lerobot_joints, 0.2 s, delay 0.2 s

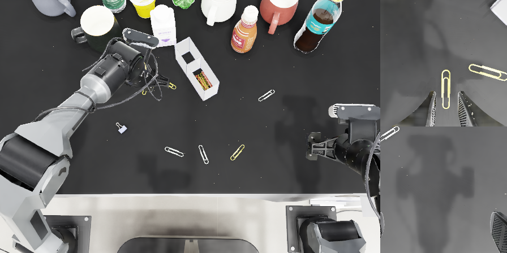R joints 1 52 -42 -3 62 4, 197 -312 151, 41 -2 -91, -3 -100 1, 98. L joints -32 112 -84 5 53 -15, 383 99 47, 20 -6 -98, -31 -95 0, 19. Camera 54 -5 893, 24 -1 -97, -3 -100 0
{"right_j1.pos": 0.8, "right_j2.pos": 52.1, "right_j3.pos": -41.8, "right_j4.pos": -3.4, "right_j5.pos": 61.8, "right_j6.pos": 4.4, "right_grip.pos": 99, "left_j1.pos": -31.9, "left_j2.pos": 112.2, "left_j3.pos": -84.1, "left_j4.pos": 4.6, "left_j5.pos": 52.9, "left_j6.pos": -14.8, "left_grip.pos": 19}

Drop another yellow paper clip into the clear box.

{"right_j1.pos": 0.8, "right_j2.pos": 52.1, "right_j3.pos": -41.8, "right_j4.pos": -3.4, "right_j5.pos": 61.8, "right_j6.pos": 4.4, "right_grip.pos": 100, "left_j1.pos": -31.6, "left_j2.pos": 113.1, "left_j3.pos": -84.1, "left_j4.pos": 4.2, "left_j5.pos": 52.8, "left_j6.pos": -14.4, "left_grip.pos": 20}
